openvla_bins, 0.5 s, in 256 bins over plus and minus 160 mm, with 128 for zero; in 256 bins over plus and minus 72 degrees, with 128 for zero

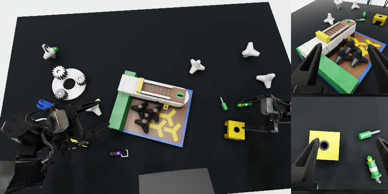R 328 59 584, -70 13 71, 10 -96 27, 78. L -128 49 507, 89 -39 22, 44 87 -25, 63. Camera 677, 0 -30 -95

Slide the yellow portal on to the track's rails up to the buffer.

143 164 144 128 128 131 210 128 128 128 128 128 128 173
